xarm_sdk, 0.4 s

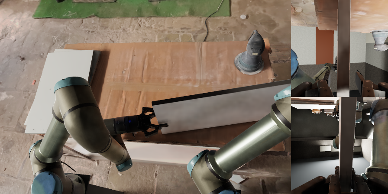R 420 -579 336, -20 96 19, -98 -21 0, 20. L 326 -98 177, 21 -98 -2, 98 21 0, 50. Camera -9 -195 1073, 43 19 -88, 11 -98 -16
right.set_servo_cartesian([420.5, -578.7, 336.4, -1.5, 79.0, 100.5])
right.set_gripper_position(192)
left.set_servo_cartesian([326.1, -98.0, 176.5, -174.2, 88.8, 107.8])
left.set_gripper_position(486)

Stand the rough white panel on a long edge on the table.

right.set_servo_cartesian([420.4, -578.7, 336.6, -1.7, 79.0, 100.3])
right.set_gripper_position(2)
left.set_servo_cartesian([326.0, -101.6, 174.8, -152.1, 89.8, 129.9])
left.set_gripper_position(0)
